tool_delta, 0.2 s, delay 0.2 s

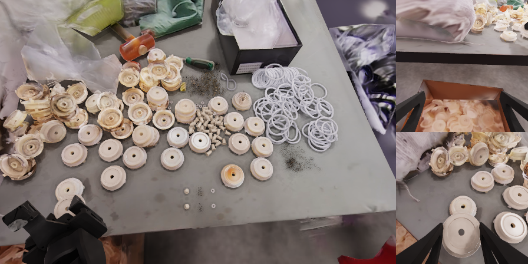R -228 440 9, -52 62 59, 75 0 66, 48. L -415 462 -224, -7 35 94, 100 -3 9, 98. Camera 510, 7 92 38, 100 -7 0

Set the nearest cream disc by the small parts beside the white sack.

R515440527512500491489
